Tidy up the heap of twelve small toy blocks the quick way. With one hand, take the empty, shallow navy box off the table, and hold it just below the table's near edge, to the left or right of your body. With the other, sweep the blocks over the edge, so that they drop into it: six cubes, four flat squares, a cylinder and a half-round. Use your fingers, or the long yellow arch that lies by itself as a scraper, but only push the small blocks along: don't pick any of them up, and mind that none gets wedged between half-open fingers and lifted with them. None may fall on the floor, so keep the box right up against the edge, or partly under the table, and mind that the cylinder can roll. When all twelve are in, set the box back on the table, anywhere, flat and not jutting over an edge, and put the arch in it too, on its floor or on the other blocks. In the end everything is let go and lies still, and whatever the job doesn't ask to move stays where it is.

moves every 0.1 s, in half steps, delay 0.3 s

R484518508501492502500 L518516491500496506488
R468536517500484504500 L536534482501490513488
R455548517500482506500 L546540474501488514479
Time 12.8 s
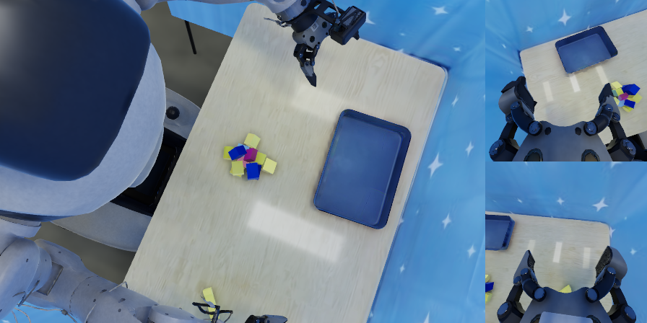C581 R519715193580555478474500403121e399714230 L549715338564558449436503423121e437702378

R454548520500482506500 L547538471501490514486
R453548518500482506500 L546538469501490514479
R454548520500480506500 L547538471501490514486
R453550518498480507500 L547538471499490515478
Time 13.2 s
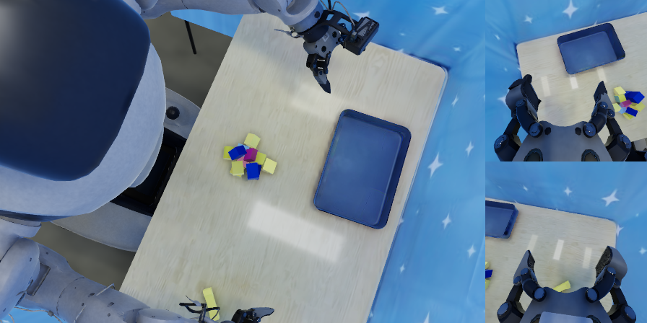C581 R512722197581557489487499401121e391712230 L557723334561565455443498418098e445705375

R453552518498482507500 L549540472499488515485
R453552518500480506500 L547540471501488514477
R453552518500478506500 L544542470502488516484e564502482
R455554516500482506500 L544542470499490515485e561498485
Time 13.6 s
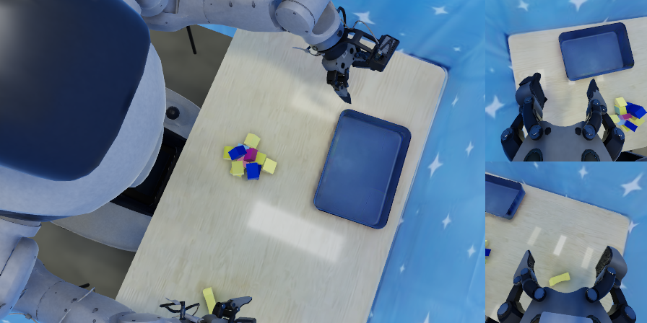C581 R504731202580560501502499400121e381709229 L566731330558572461451493413072e457708370

R457554517500484506500 L544544474501492514492
R473534508500490506500 L526526485501494508500
R477530507500492504500 L522522485500496506500
R478530511501492502500 L522530485500494506500
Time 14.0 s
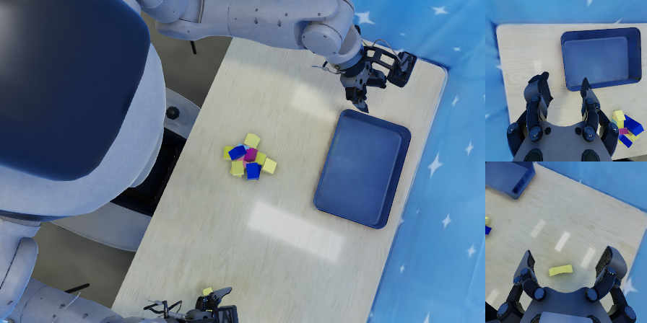C581 R496741206577562512516499401121e374705228 L575740325552578467459488409052e468708366

R474538510501492504500 L523530482500494506500
R484522504 L513516489e519496499
R488518502499496503500 L512514491500498504500e517494504
R489518504 L512516493
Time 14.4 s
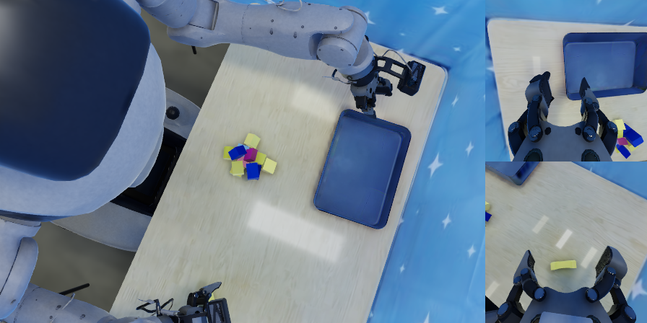C581 R491746208575563517522500402121e371703227 L580746323550581469464487408051e473708363

R487520505501496502500 L512516491501498504500
R490518506 L509512495
R491514505501496502500 L506510493499498503500
R491512505 L506510493
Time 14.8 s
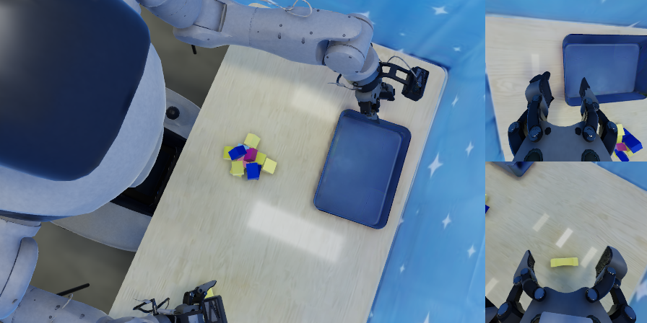C581 R489749209574564519525500403121e370702227 L582749322549582470466487407051e477707362

R493510505501496502500 L506508493
R493512505e494492485 L506508493501498502500
R495512504e493492483 L506508493
R495508504 L504506494
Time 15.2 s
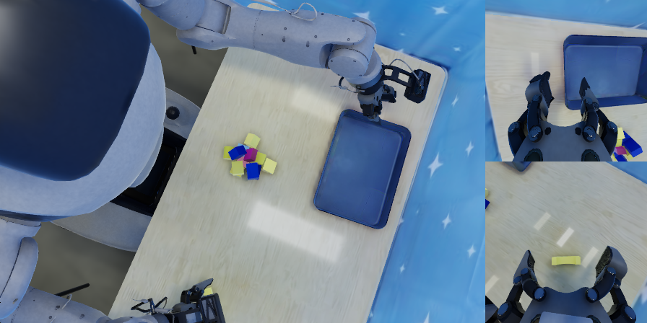C581 R488751209573565520527500404121e369701226 L583750321548582470467486407051e478707361

R496504501 L501502497
hold
hold
hold
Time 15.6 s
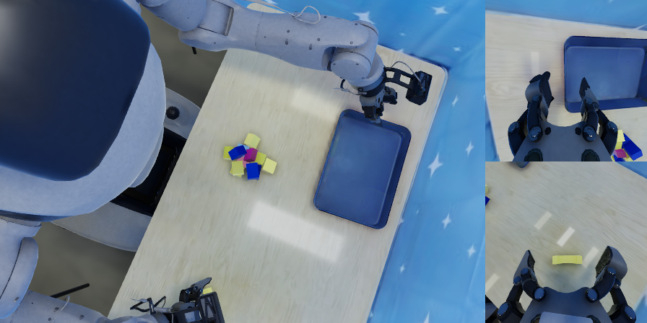C581 R487753210573565521527500404121e368700224 L584752321548583471468486406051e479706360

R500524500 L500522496
R501546497 L502544495
R501552497 L499552496
R504542499500498500500 L499546498
R504532500500498500492 L499534498501500502489
R503526501500500500492 L499528498501500502489
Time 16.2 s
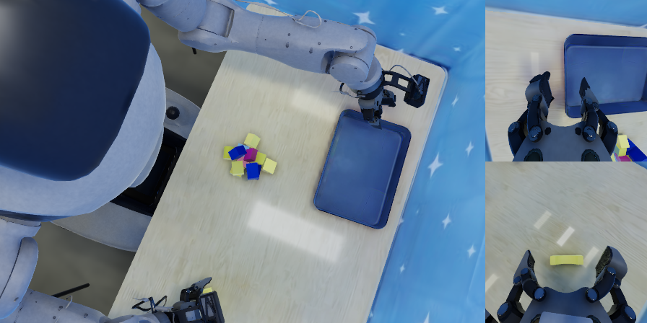C581 R487759209573565521527500404121e369701224 L585758320548583471468486406051e479707359

R503522501500500500489e505500490 L501522497500500500482
R501524502500500500493e504500488 L499524498498500501487
R500514500500498500460 L497516499499500503464
R500506500500500500460 L497506499501500502471
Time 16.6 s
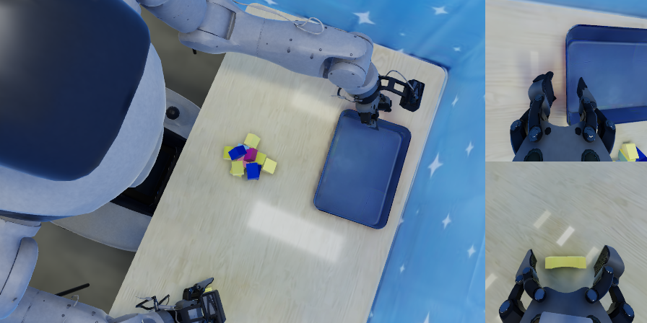C581 R488765209573565521527500404112e371702224 L585764320548583472468486406036e479707359

R504500499500500500460 L502498499500500500484
R502500499500500500460
R502500499500500500460
R500500500500500500460
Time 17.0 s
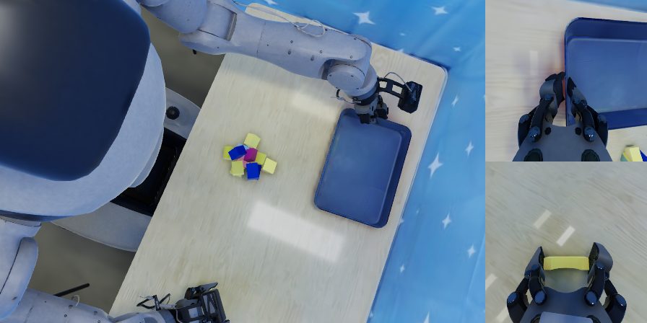C581 R488767209573565521528500404085e371702223 L584766320547583471468486406002e480707359

R500488500 L500484500
R500478500 L500468500
R502460499 L503440501
R499452498 L503424503
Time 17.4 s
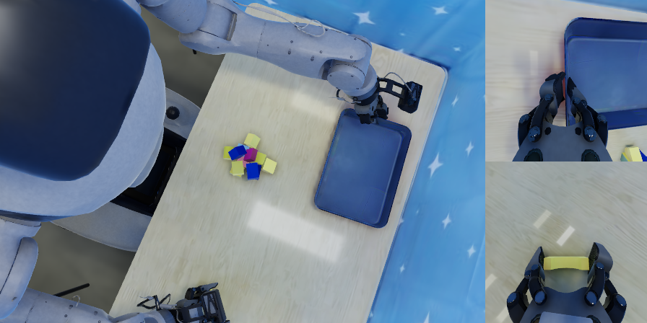C581 R488767209573565521528500404085e371702223 L584765320546584471468486406002e480706359

R501438497 L505408502
R499432498 L505402502
R501454497 L507436502
R499484496 L507476502
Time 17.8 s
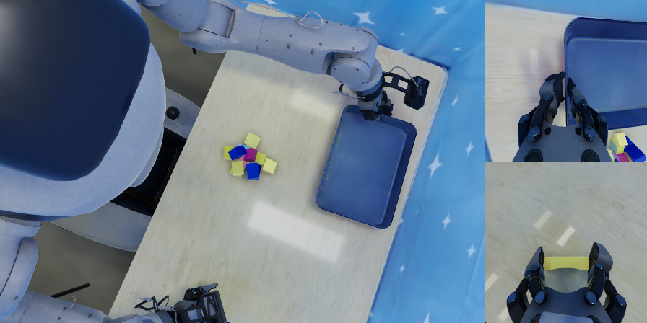C581 R488758210573565522528501404085e369701222 L584752319546584471468486406002e480706359

hold
hold
hold
hold
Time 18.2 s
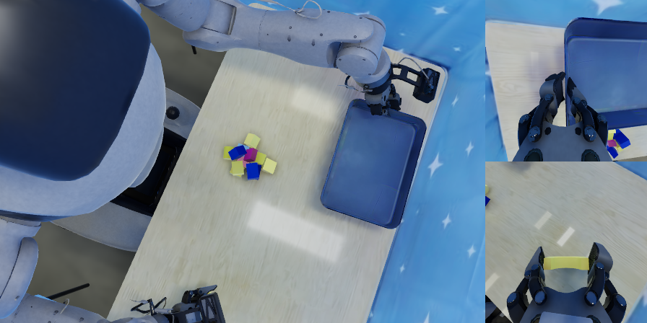C581 R488752209573565521528500404085e368700222 L584744319547583471467486407002e481706360

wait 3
R504500509500494500490 L485500527
R505500517500490500490 L471500552500504500499
R506500521500488500490 L467502564
R504502522500488500490 L467500564502502499499
R507502523500486500490 L463500566502504499499e461494560
R507504523500486500490e508494471 L463500566e463488564
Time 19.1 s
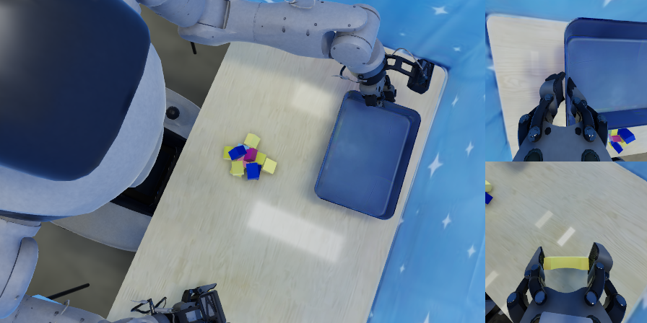C581 R488752212572565525533500406085e369699220 L580744327546583470466486407002e477706366

R506502521500488500490e507492467 L463502566502504499499
R502504523501486502490 L460500563
R504502522500486500490 L460500563502504499499
R506502521500488500490 L454500559e452480553
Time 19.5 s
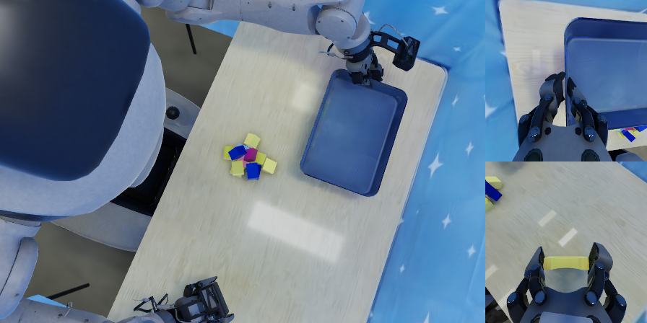C581 R489752216569565531541500409085e370699217 L573744340546583469464486408002e469705376

R505504524500488500490 L448502555500502500499e446476553
R505504524500488500490e511490463 L446504553503504501499
R504502522500486500490e511486457 L444504548
R502504521499484503490 L440502545
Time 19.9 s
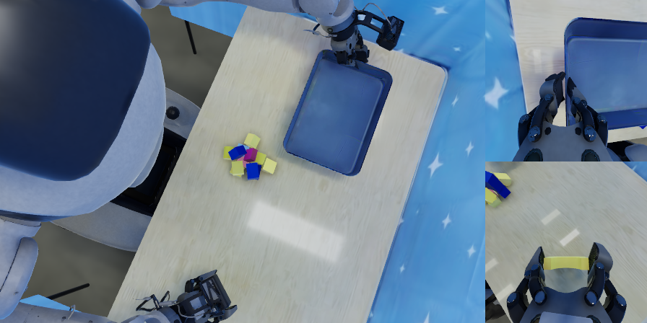C581 R490752220566565537549500413085e372699212 L564743351546583468462486409002e459702384

R505504519499486503490 L439502541
R506502521500488500490 L437504535e432472524
R507502523500488500490e515490468 L433504531e429468521
R504502522500488500490e516488464 L429506532
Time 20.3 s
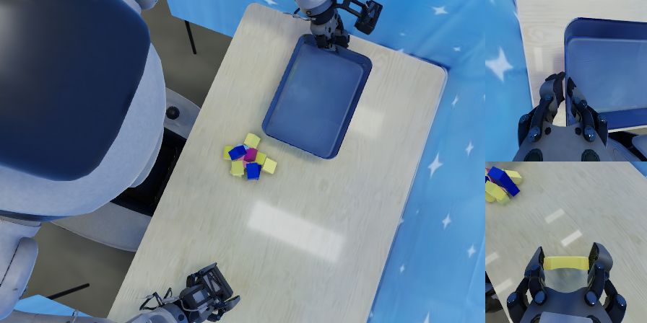C581 R491753225562565543557500418085e374697207 L553744360545583468460487409002e447698389

R503504525498484501490 L432504529
R505504530500482500490 L432502529
R508504531500480500490 L430502529
R510502531498482501490e533492464 L430504529
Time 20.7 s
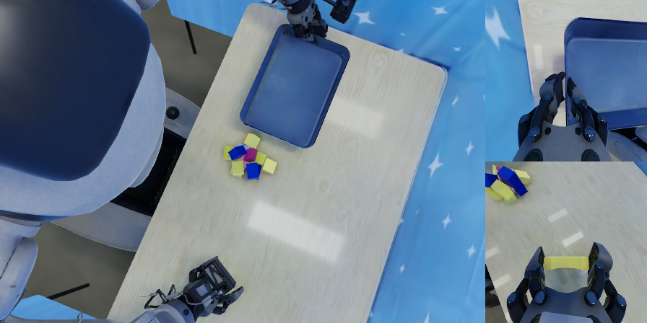C581 R492753229559565549564500423085e378697202 L540744366545583468460487409002e434693391

R510502531498482501490e533488459 L432504529
R505504530498480501490 L431504527
R507504529500480500490 L430502529
R508502531500482500490e536496477 L430502529
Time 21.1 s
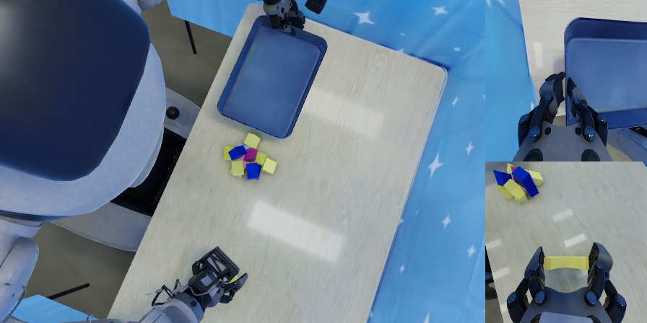C581 R493753236552565556573500432085e383697198 L526745372545583468460487409002e421687389

R510502531500482500490e538492472 L430504529
R507502529498480501490 L430504529
R509502529498480501490 L430506529
R510502532500482500490e540496482 L430506529
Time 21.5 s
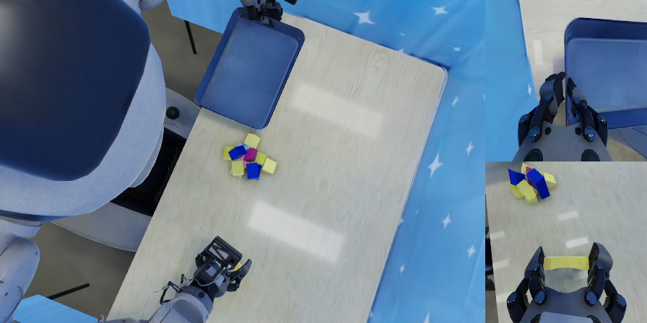C581 R494753242544565562582501442085e390697194 L513745377545583468460487409002e409679385

R510502532502482499490e543492477 L429512528
R506504528497480499490 L429516528
R506502528497482499490 L431522527e470452490
R509500533500482500490e545496489 L433524526e474448499
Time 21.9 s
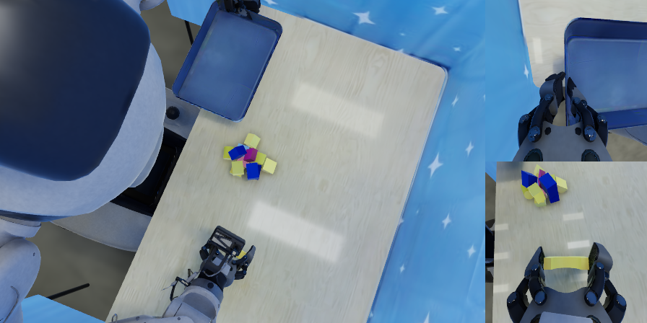C581 R495754249535565568588501453085e398697192 L500746383545583468460487409002e401672381

R509502533500482500490e550492485 L427530522
R511502528498480501490 L428528519
R509502529500480500490 L430528519e486462497
R510500532499482498490 L433528522e488456509
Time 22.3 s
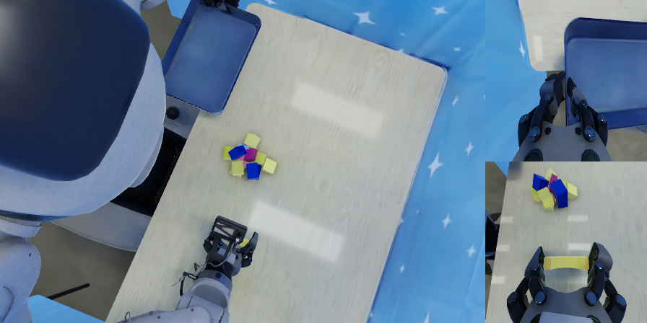C581 R496754255526565571594500465085e405697190 L487750388545583468460487409002e395664378

R509502533500482500490e552488490 L430536519
R509502535500482500490e557482486 L437542514
R510504526497480499490 L455556507e508494520
R509502529497480499490 L470566501e516500537
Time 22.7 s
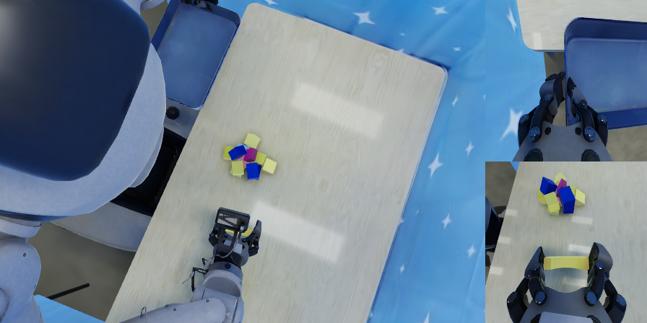C581 R498754262517564575597501478085e414697190 L474756393545583469460488409002e393659377

R509504529500480500490 L479572495
R506504528500480500490e565468490 L489574494
R505510519496482500490 L502572489e529534530
R507510519497482499490 L500574489e533530534
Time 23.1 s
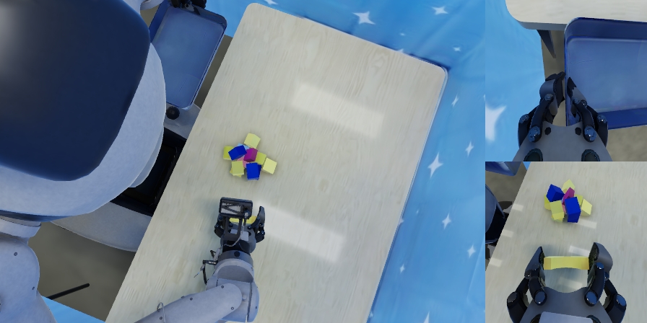C581 R499754268507564577600500491085e425693189 L467768395545584469461488409002e395660381

R506512521500486500490e553474503 L498570488
R505516519497492499490e543480505 L499568487
R503522518 L515546479
R501526519 L527526470
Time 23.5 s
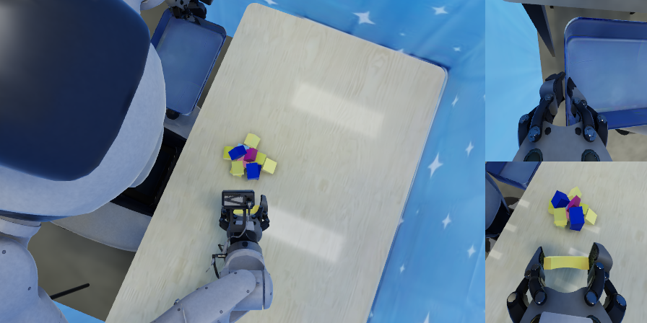C581 R500756272498564577600500502085e435689189 L467782394545584469461487409002e400667385

R499528515 L536508460e509512501
R497526514e526486505 L534500455e504506500
R497522510e530478499 L528498457
R499514498 L516500475
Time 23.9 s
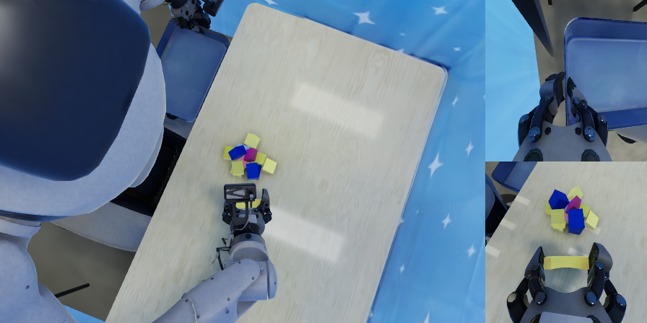C581 R501760276498565576600499503085e440687190 L472789391545584469461488409002e404672385

R502510499 L512500476
R501510502 L509500475
R500510504e522482500 L512498472
R497510503e523478499 L510498477
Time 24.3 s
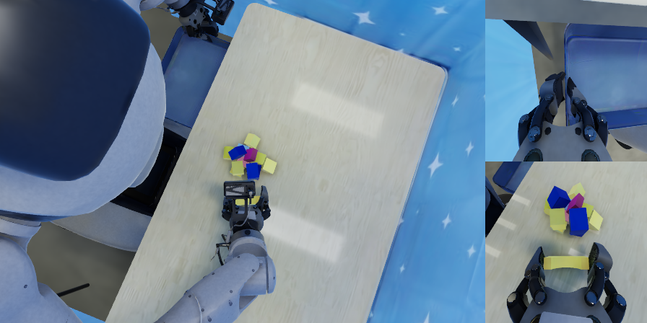C581 R500763277498565576600500503085e444685191 L475788386545584469461487409002e404673385

R499510498 L508500482
R502508499 L506500483
R501506502 L504500483
R500506500e517484500 L506500483
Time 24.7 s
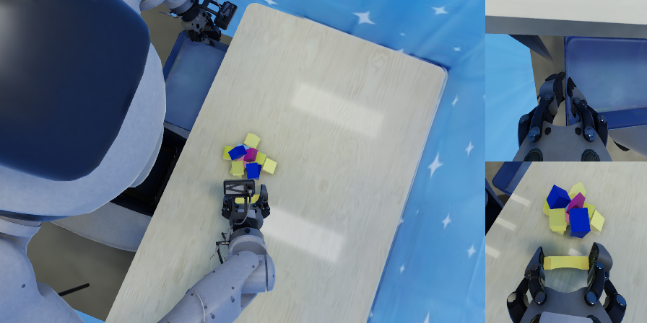C581 R500765278498565576600500503085e446684191 L477788382545584469460487409002e404674384

R498508501e520482501 L506500483
R500506496 L506500487
R501502497 L501500491
L500500494
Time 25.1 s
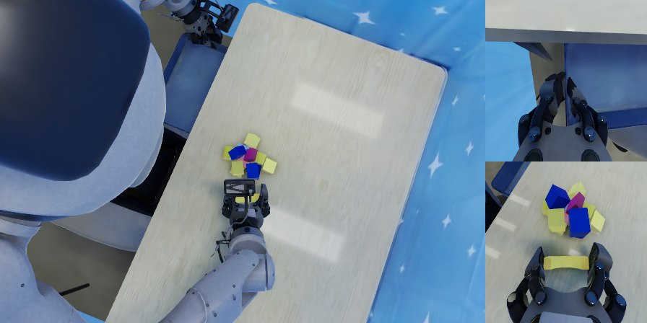C581 R500766278498564576600500503085e447682191 L479788380545584469461487409002e403674383

L500500494
L500500494
L500500494
L498502494
L499500496
hold
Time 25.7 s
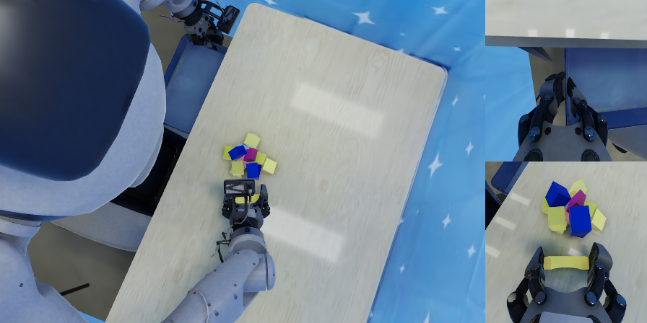C581 R500766278497565576600500504085e449681191 L479788380545584468460487409002e403674383

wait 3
R500502522
R500502543500496500490
R494498562501492502490
R494498567501492502490
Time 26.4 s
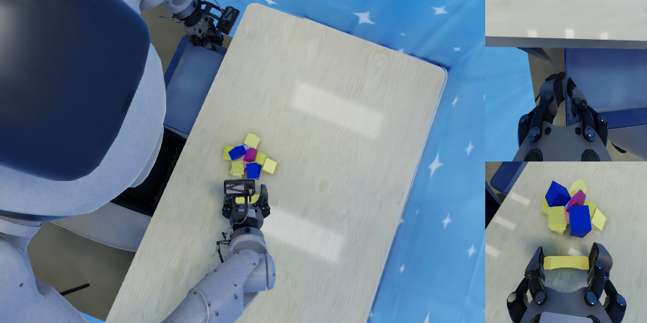C581 R501766279498565576600500503085e450682193 L479788379545583468460487409002e403674383

R491498570500490500490
R491500570502488499490e536500544
R491498570503486501490e540496547
R491500566500484500490
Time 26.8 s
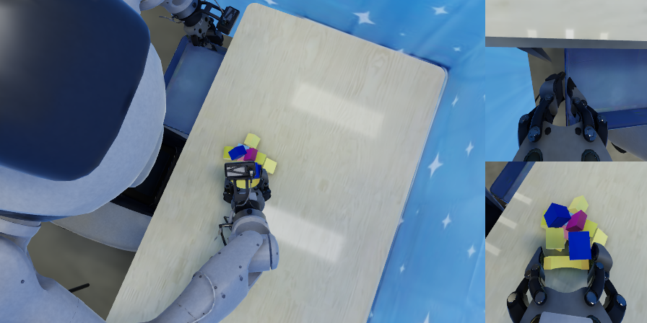C581 R500766291493566575600500509085e454683199 L479788379545583468460487409002e403674383

R490498568500484500490
R486498570500482500490
R484500569500480500490
R482500569502478499490
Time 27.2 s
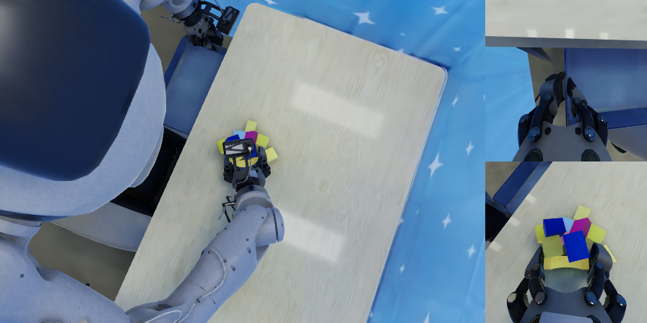C581 R499766304486565575598500518085e461684208 L479788379545583468460487409002e403674383

R479500568502476499490e538486575
R478498569501474502490e536480582
R479500562497470499490
R477500563499470498490
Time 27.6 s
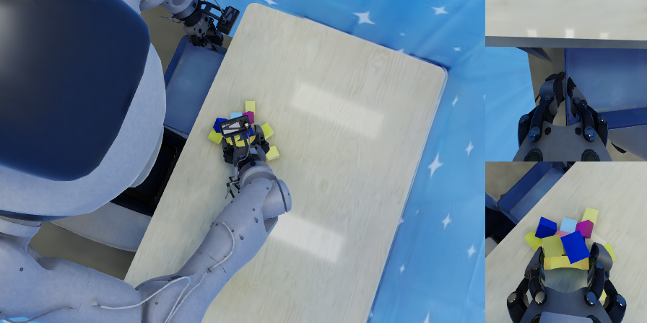C581 R495766317475564572595500532084e466684221 L479788379545583468460487409002e403674383

R472500565500468500490
R465500565500466500490
R462498562500480500490
R457498560500494500490
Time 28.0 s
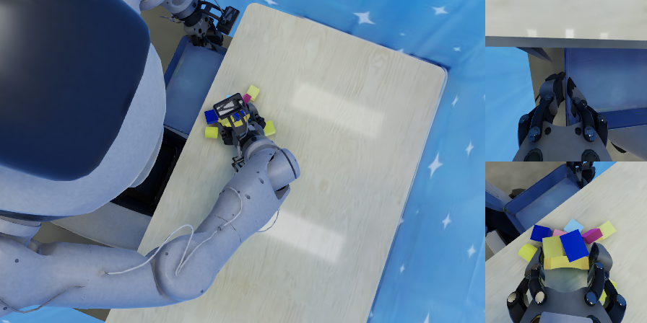C581 R491766328460565565586500552084e470682238 L479788379545583468460487409002e403674383

R449500552
R445496552e496502512
R447494544503496501490e497500510
R453500529500494500490
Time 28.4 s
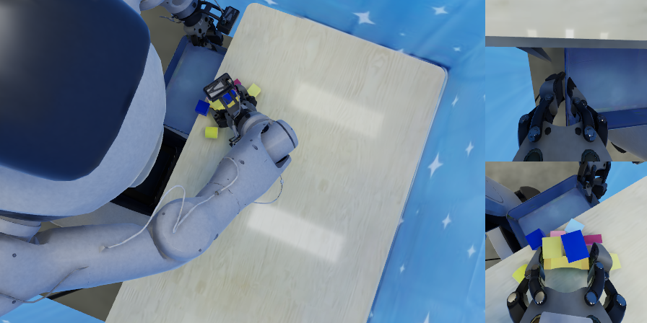C581 R484767338456566561581500559084e470682249 L479788379545583468460487409002e403674383

R463498525
R476498516
R479496512501498502490
R482498514500496500490
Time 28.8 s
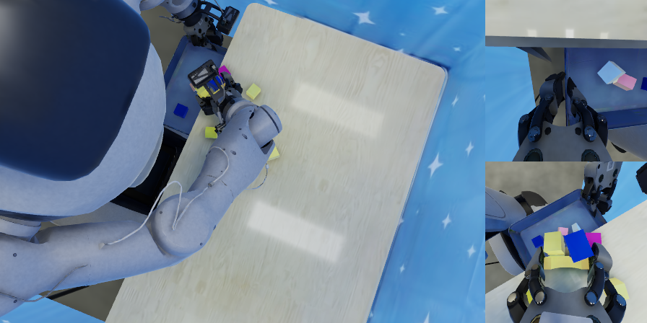C581 R475767345455566560580500560084e469683251 L479788379545584468460487409002e403674383

R479496517
R482498514
R482500509
R480498510501498502490
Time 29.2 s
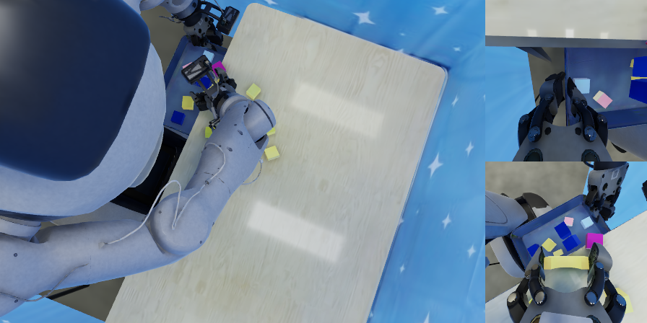C581 R472766348454566560579500561084e468683251 L479788379545584468460487409002e403674383

R483498511e500496511
R487500510501496502490
R494500502
hold
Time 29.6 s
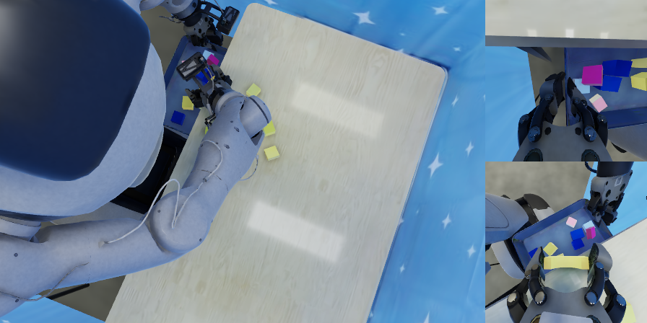C581 R469766349453565560579501562084e468683252 L479788379545584468460487409002e403674383

hold
hold
hold
R499468498
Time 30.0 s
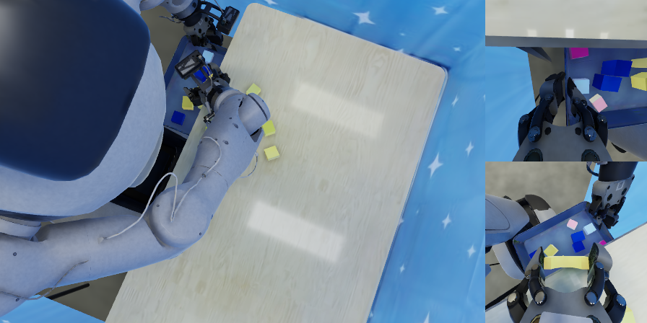C581 R469766350452565559578500563084e468682253 L479788379545584468460487409002e403674383

R501436497
R508418493
R508422486
R510444470501512497490
R511462461501522497490
